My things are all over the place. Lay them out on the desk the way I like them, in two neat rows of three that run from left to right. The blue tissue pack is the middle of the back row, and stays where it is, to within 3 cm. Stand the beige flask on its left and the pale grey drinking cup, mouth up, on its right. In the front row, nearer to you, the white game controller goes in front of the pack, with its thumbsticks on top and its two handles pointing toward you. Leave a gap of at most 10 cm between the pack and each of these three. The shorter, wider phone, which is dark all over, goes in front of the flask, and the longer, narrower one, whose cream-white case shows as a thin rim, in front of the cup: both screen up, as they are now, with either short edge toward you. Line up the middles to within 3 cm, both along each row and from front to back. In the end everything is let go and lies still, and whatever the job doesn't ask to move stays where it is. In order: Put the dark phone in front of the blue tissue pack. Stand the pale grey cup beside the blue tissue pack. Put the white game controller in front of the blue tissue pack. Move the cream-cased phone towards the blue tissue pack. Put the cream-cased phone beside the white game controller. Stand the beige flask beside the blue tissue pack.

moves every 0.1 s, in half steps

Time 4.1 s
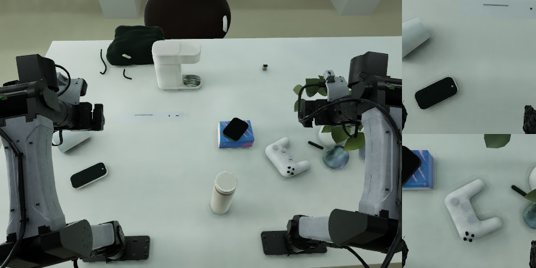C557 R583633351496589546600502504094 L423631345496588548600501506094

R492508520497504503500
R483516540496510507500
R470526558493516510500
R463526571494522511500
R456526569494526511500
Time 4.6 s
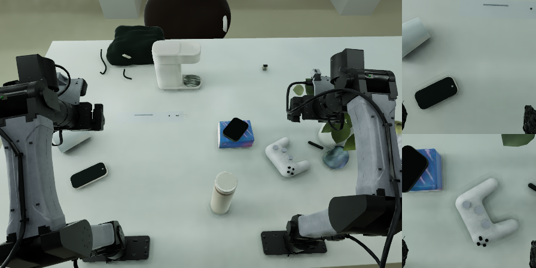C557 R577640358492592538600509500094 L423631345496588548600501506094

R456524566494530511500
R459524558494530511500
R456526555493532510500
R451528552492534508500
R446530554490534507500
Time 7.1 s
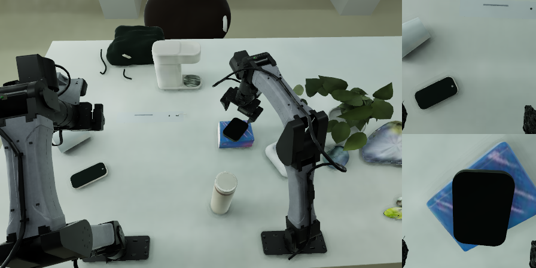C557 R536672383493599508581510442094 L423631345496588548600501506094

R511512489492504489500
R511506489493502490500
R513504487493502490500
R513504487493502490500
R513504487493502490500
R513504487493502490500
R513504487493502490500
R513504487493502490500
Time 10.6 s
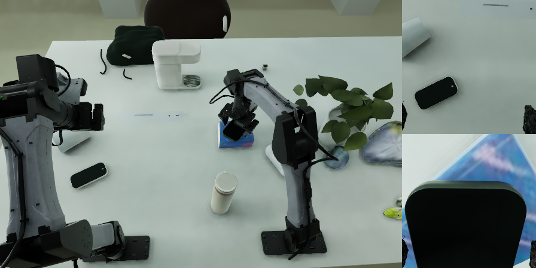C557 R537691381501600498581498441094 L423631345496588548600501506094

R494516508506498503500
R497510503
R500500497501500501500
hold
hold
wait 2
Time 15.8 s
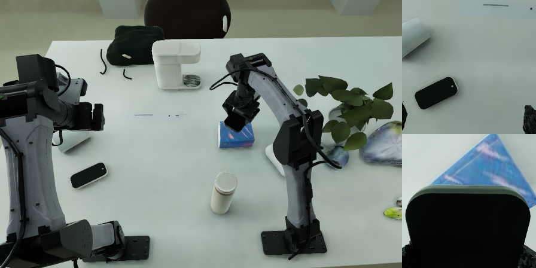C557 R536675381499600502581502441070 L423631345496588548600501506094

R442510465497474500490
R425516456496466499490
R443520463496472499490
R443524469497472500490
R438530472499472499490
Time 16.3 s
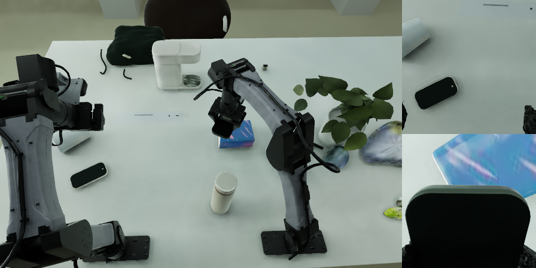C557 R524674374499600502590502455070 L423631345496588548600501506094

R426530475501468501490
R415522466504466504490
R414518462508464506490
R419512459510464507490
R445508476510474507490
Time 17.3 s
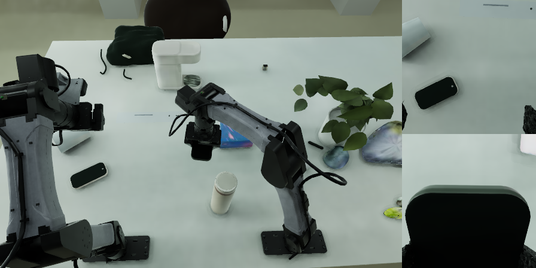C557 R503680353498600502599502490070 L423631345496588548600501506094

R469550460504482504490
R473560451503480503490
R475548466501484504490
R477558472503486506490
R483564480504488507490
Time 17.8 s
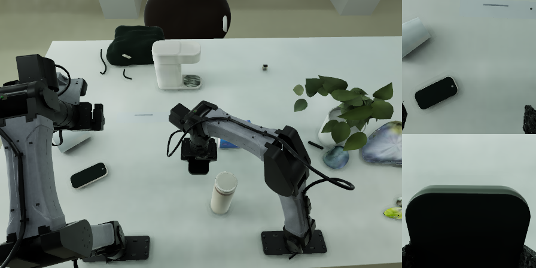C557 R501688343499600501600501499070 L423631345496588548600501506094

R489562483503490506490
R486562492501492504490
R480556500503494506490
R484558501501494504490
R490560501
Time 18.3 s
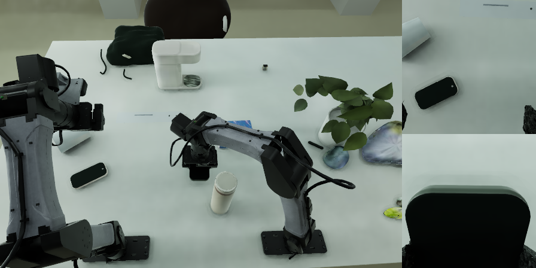C557 R501694341499600501600501500070 L423631345496588548600501506094

R493558499497496500490
R493556499
R494554497497496497490
R497558494496496496490
R500562492494496494490
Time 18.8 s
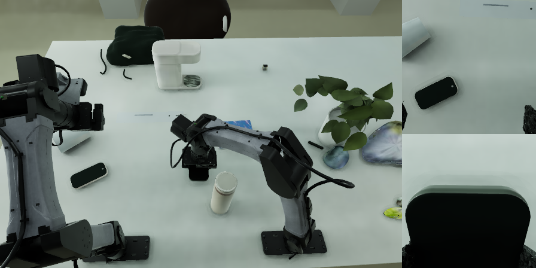C557 R500696342497600503600503501070 L423631345496588548600501506094

R503566492493496493490
R503566492493496493490
R501562493493496493490
R501558493493496493490
R501556493493496493490
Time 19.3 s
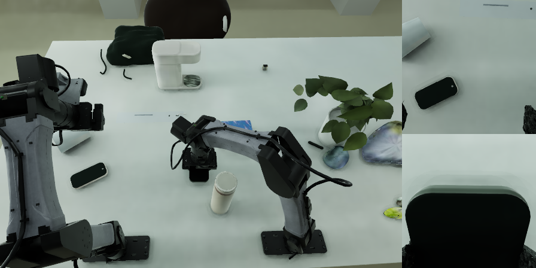C557 R500698342498600502600502501070 L423631345496588548600501506094

R501554493494496494490
R501552493494496494490
R501552493494496494490
R501552493494496494490
R501552493494496494490
R501552493494496494490
R501552493494496494490
R501552493494496494490
R501546493494496494490
R500528494
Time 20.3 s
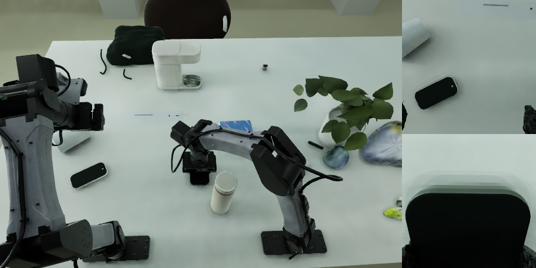C557 R501704341501600500600499502070 L423631345496588548600501506094

R497508500
hold
hold
hold
hold
hold
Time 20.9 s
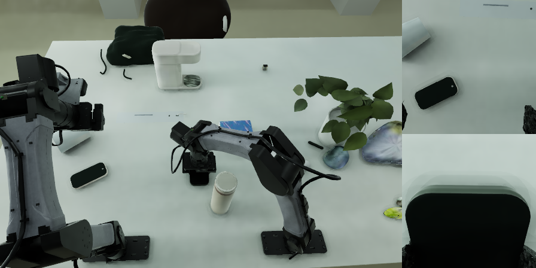C557 R501705341501600500600499503070 L423631345496588548600501506094

hold
R499504499
R497510497497500503490
R497510497497500503524
R499510496497500500524
R500508497497502500522
R501508496
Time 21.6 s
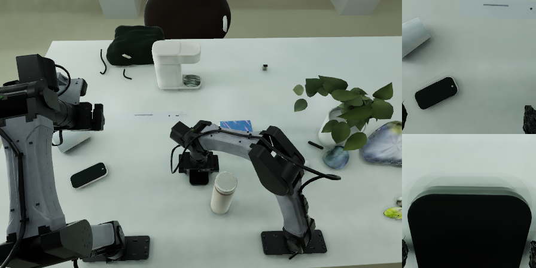C557 R500705341500600500600500503093 L423631345496588548600501506094

R501508496
R501508496
R501508496
R504464496499502501500
R506418497501502501500
R507388496
R507364496
R503344492510496501500
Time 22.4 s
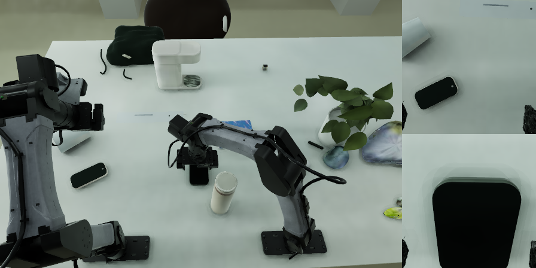C557 R498695342499600501600501503093 L423631345496588548600501506094

R501334484514494500500
R496330473520488497500
R499328467527486496500
R514330460531486494500
R530332456534486494500
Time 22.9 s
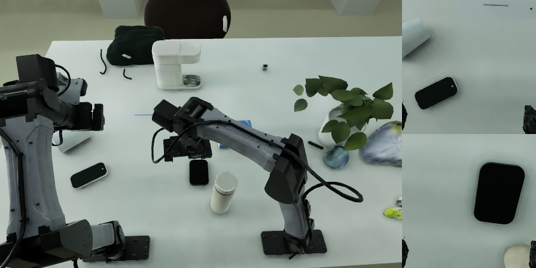C557 R490668337493599512599505514093 L423631345496588548600501506094

R549334451538488499500
R561336448540490503500
R561378465533496501500
R568392460531494503500
R578408451531492503500
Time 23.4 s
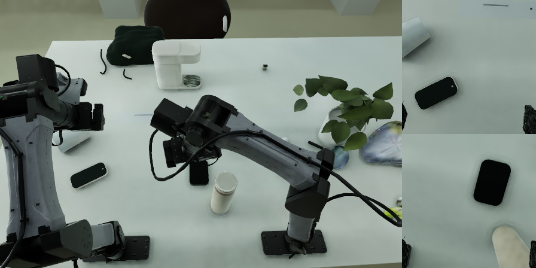C557 R493647327487596525597506525093 L423631345496588548600501506094

R586418442533490504500
R588424435533488507500
R582434449531490508500
R579454458530490510500
R578470459527488510500
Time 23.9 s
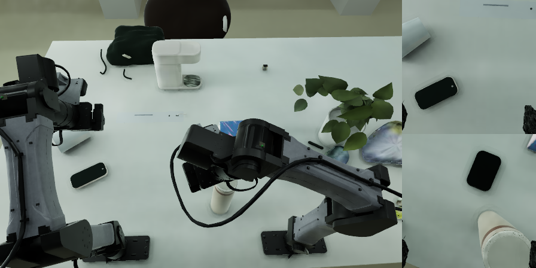C557 R507637311479591536591505541093 L423631345496588548600501506094

R575476462525488511500
R568482469527484516500
R564492476525484517500
R559502483524486516500
R544496493521488516500
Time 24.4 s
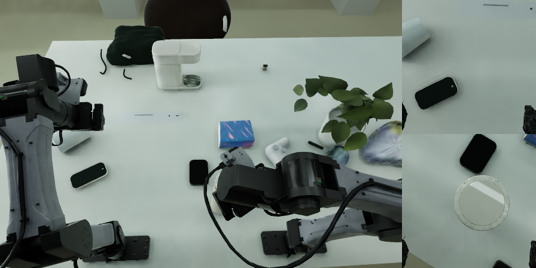C557 R522641300472588539584503555093 L423631345496588548600501506094

R527500507520492514500
R516504516517496511500
R508508517517496508500
R506502517516496510500
R504496516516496510500
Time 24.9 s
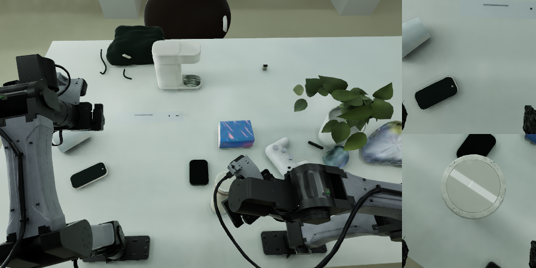C557 R525646299470587540581500559093 L423631345496588548600501506094

R504492516514498511500
R504492516514498511500
R504494516514498511500
R506494517514498511500
R503488517514500511500
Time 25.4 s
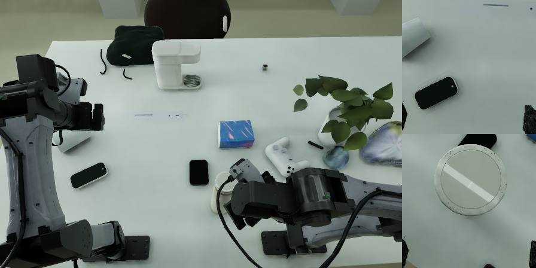C557 R527649299470587540579499561093 L423631345496588548600501506094

R500482517514500511500
R497478517511502511500
R500478517511502511500
R500480517511502511500
R499480516511502511500
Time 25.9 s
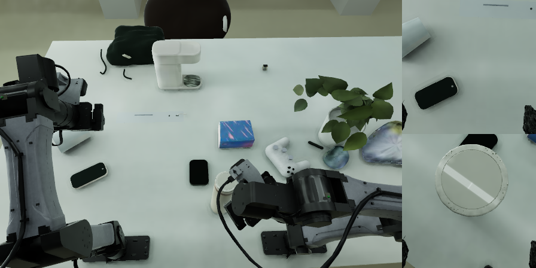C557 R526649299469586540578499562093 L423631345496588548600501506094

R501480516511502511500
R501480516511504511500
R501480516511504511500
R501480516510504510500
R503480517511504511500
R501480516511504511500
R501480516510504510500
R487496527511504511500
R475512537510504513500
R467526544510504513500
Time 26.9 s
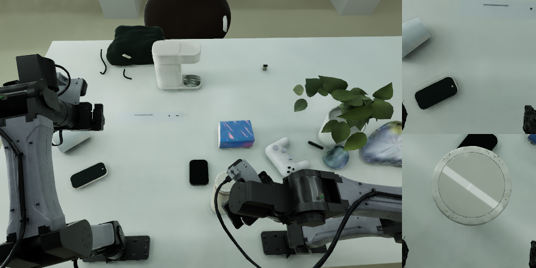C557 R525653301470586541579498561093 L423631345496588548600501506094

R463528545510502513500
R460524537508498514500
R460524534506498514500
R463520531506498514500
R465516530506498514500
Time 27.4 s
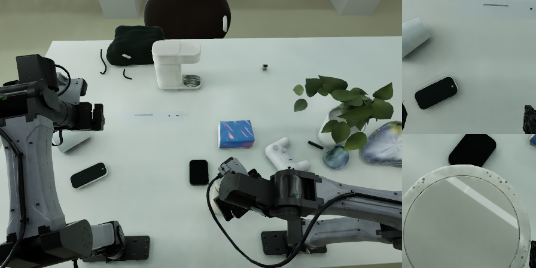C557 R522661307471585543580497560093 L423631345496588548600501506094

R469510525506498514500
R472506523506498514500
R475502520504498513500
R479498518506498511500
R484492513504498510500
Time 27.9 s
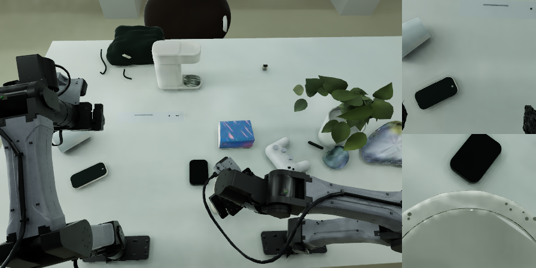C557 R519666310469585543579498561093 L423631345496588548600501506094

R492488508506500508500
R493486507506500508460
R493486507506500508460
R494486506506500508460
R494486506506500508460
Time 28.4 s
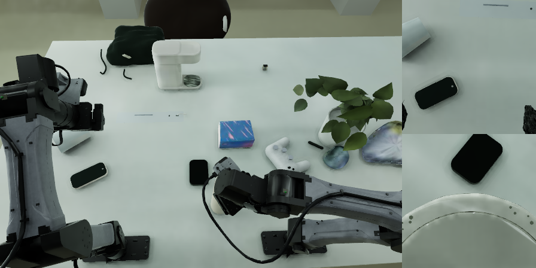C557 R519666310468585543579498562063 L423631345496588548600501506094

R494486508506502508460
R494486508506502508460
R500466508506502506490
R506446506503502503490
R506418506
R503390506506502506490
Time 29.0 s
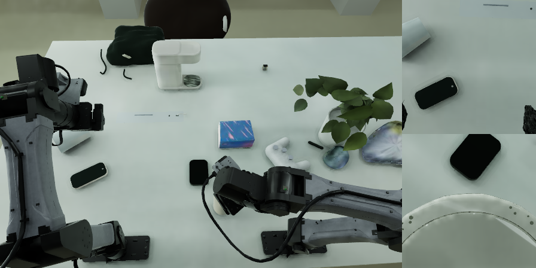C557 R519662309471587541578497562063 L423631345496588548600501506094

R500382508507502510490
R504390510507502510490
R504426510507502510490
R500454511507502510490
R500470511507502510490
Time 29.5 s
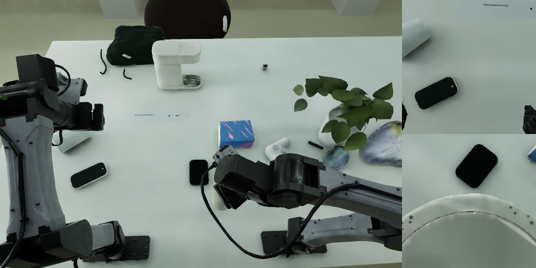C557 R518650309469586541578498563063 L423631345496588548600501506094

R497470511508502511490
R496468513508504511490
R497468514508504511490
R497468514508504511490
R499466513510504513490
R499466513508504514490
R499466513508504514490
R499466513508504514490
R499466513508504514490
R499466513510504513490
R499468513510504513490
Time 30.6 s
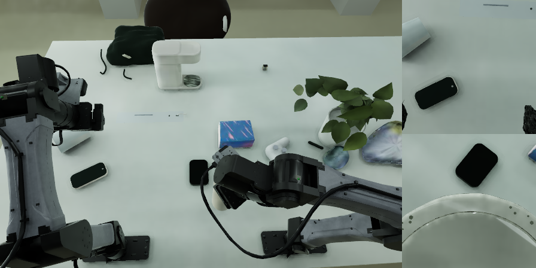C557 R518651309470586541578498563063 L423631345496588548600501506094

R497468511508504511490
R497470511508504511490
R496470513508504511490
R480462534508504514490
R465452552507506518490
R449452574507504518490
R434460581507500516490
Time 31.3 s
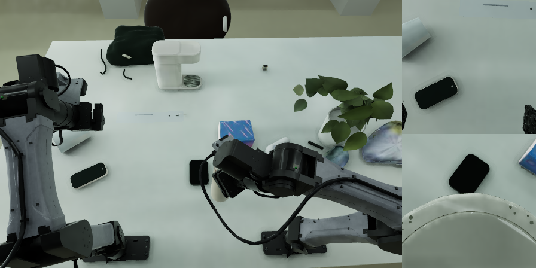C557 R518648315470585543581499559063 L423631345496588548600501506094

R439470564506496514490
R438470565506492514490
R438466571507490516490
R431462583508492517490
R442464564510492518490
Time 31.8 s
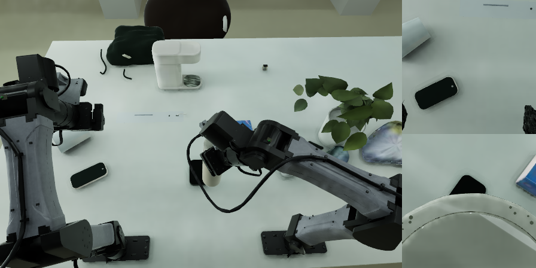C557 R511648328472586542582499558063 L423631345496588548600501506094

R441466562510490518490
R441466568508490517490
R432464588511490517490
R439466572511492517490
R445466572511492517490
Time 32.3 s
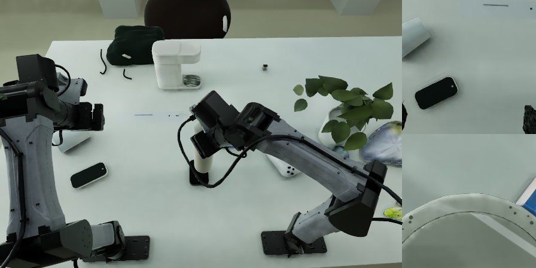C557 R503649342470586541580500560063 L423631345496588548600501506094

R448464578511492517490
R445462595511492517490
R453466578513492516490
R458470576513492516490
R463470579511492514490
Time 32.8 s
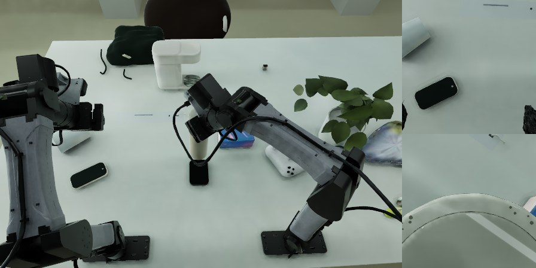C557 R499649355469586541580500561063 L423631345496588548600501506094

R462470598513494516490
R467470581511496514490
R476478578511494511490
R479480581511494511490
R482482592510494513490
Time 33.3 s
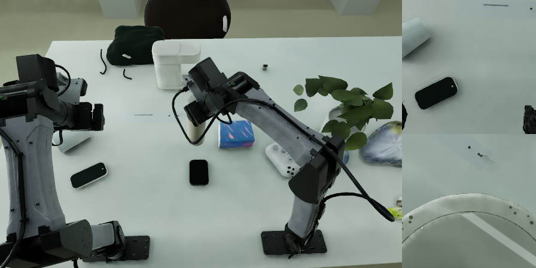C557 R498650370468585543580500560063 L423631345496588548600501506094

R487506586510496510490
R486522571508496508490
R480526551508494508490
R475528534508492511490
R476530524508494511490
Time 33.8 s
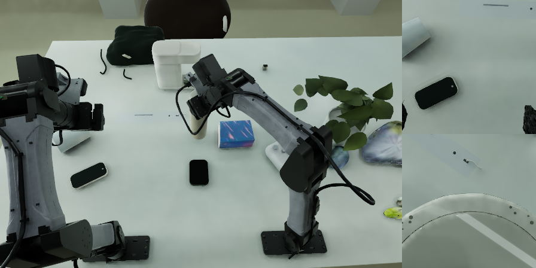C557 R500658379470585542580499560063 L423631345496588548600501506094

R479526518508494511490
R479510518510496513490
R477494520511496514490
R480486520511496514490
R480486517511496514490
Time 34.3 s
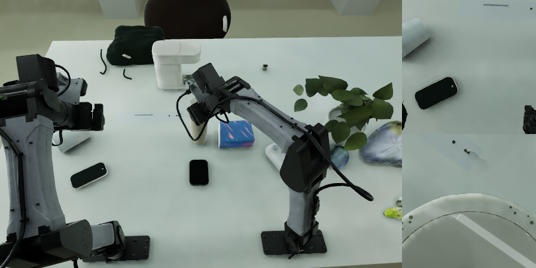C557 R500665379470586541580499560063 L423631345496588548600501506094

R484492513510496513490
R486492511508496511490
R487488510508496511490
R490488507507496510490
R492488506506498508490
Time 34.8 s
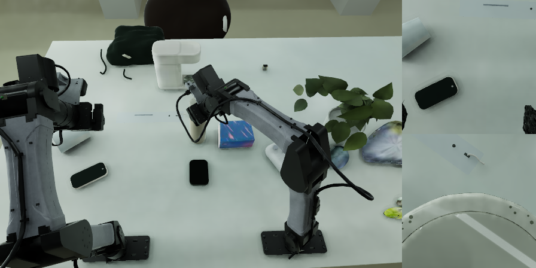C557 R499666380469585542580499560063 L423631345496588548600501506094

R490488504506498508490
R492488503506498508490
R492488503506498508490
R493488504504498507490
R492488503504498507490
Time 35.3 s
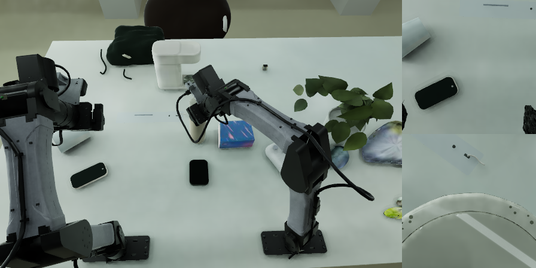C557 R499666380469585543580499560063 L423631345496588548600501506094

R492488503504498507490
R492488503504498507490
R492488503504498507490
R492488503504498507490
R493488504504498507490
R493488504504498507490
R494488503503498506490
R494488503503498506490
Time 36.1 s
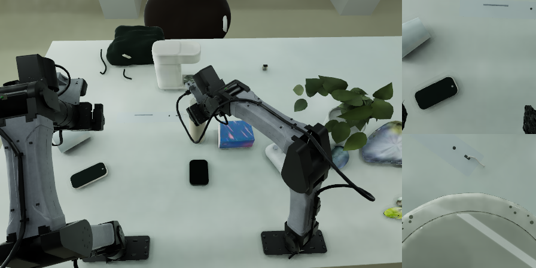C557 R499666380468584543580499560063 L423631345496588548600501506094

R490490504503496508490
R487492504506496511490
R487492504506496511526
R487492504504496510526
R489492506501496507523
R496496501
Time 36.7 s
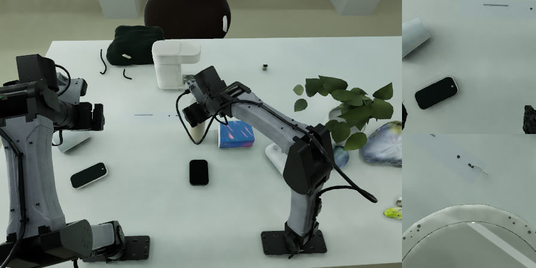C557 R497665380464582545579501562088 L423631345496588548600501506094

hold
hold
R514470486499500499500
R528442469497502494500
R538420459
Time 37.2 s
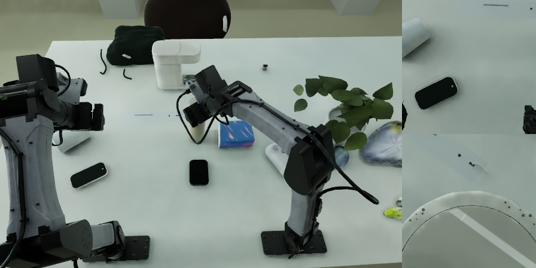C557 R498663379464582544579502562088 L423631345496588548600501506094

R541402453500502497500
R548398443500502497506
R557406435496502496506
R572446434487502484500
R586484436483502475500
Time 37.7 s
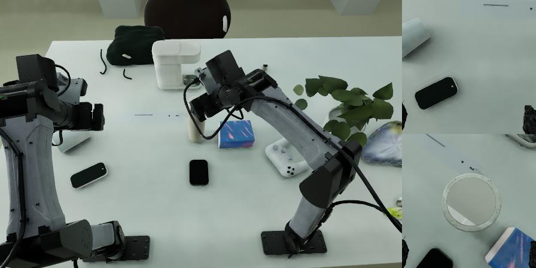C557 R504644372461579547579502562093 L423631345496588548600501506094

R598516436479502467500
R578526451482500470500
R582536449480502469500
R589544451479502465500
R603552448475502460500
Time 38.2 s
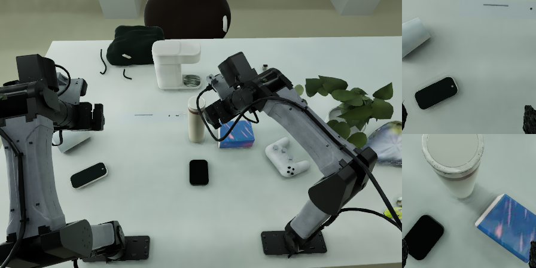C557 R515645365470586540578498562093 L423631345496588548600501506094

R585540458482502467500
R586540459479502467500
R592542459477504466500
R600546459475506466500
R606554462470506465500
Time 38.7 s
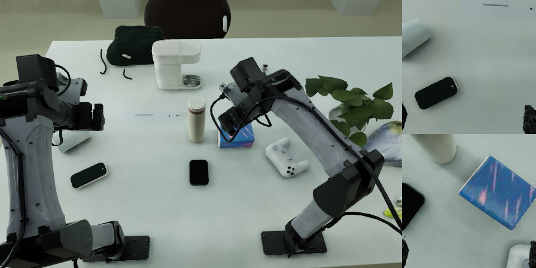C557 R530652361483594531580494560093 L423631345496588548600501506094

R605558466467506465500
R603562470466506466500
R603568470462508467500
R602572469456508467500
R598572470455508469500
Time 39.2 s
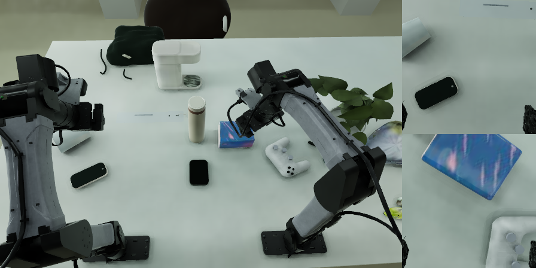C557 R546660361495598520583493555093 L423631345496588548600501506094

R598572470453508470500
R600566467453508473500
R593556466455508477500
R592554459453506479500
R585552455451504482500
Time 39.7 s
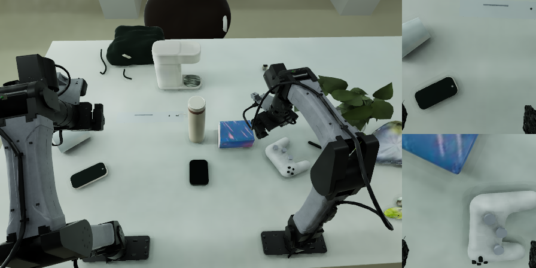C557 R560668363502600507587495550093 L423631345496588548600501506094

R578548451452504483500
R566540451455502486500
R552536453462500487500
R541532453466498489500
R534534455469498489500
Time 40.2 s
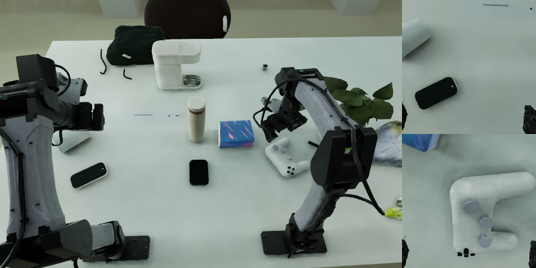C557 R571674362505600495589498546093 L423631345496588548600501506094

R531536455467498490500
R527534459470500490500
R527534462472500492500
R525534463473500490500
R525534466475500492500
